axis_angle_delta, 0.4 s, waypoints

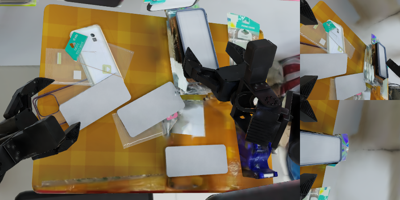R 440 -173 118, 78 13 -61, 16 -99 -1, 97. L 318 141 90, 57 -59 -58, -81 -52 -27, 97. Camera 154 194 903, 19 -27 -94, -6 -96 27

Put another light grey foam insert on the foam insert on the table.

right position: -0.6 -0.1 1.4; rotation: -0.72 0.57 -0.40 0.2; gripper: 9.7
left position: -0.7 -4.6 -1.7; rotation: 0.41 -0.90 -0.12 6.4
